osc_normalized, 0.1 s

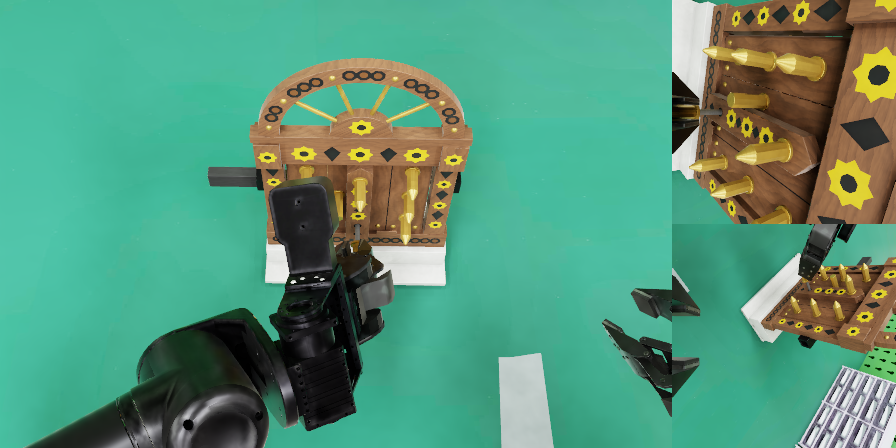R 422 -203 184, 68 45 -57, 65 -73 21, 33. L 523 39 109, 77 -16 -61, 0 -97 25, 11. Camera 140 55 832, 50 0 -86, 1 -100 0

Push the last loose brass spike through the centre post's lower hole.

[0.000, 0.000, 0.000, 0.000, 0.000, 0.000, 0.36, 0.004, -0.001, 0.000, 0.001, -0.013, -0.001, 0.83]
